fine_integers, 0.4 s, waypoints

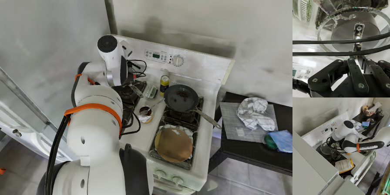R 750 320 224, 53 18 -83, -32 95 0, 16. Camera 152 -8 816, 59 18 -79, 29 -96 0
75013,31952,22393,-4203,25161,1226,1592

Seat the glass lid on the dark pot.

80190,35867,18675,-5211,24860,1664,42
